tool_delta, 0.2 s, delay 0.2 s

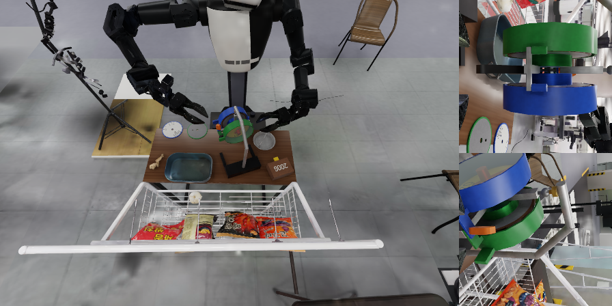R -119 666 519, 86 31 -40, -42 0 -91, 33. L 155 779 562, -94 14 -32, -32 0 95, 47. Camera 953, 0 89 46, 100 0 0

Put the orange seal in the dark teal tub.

R501500501500500500499 L502498547500500500500
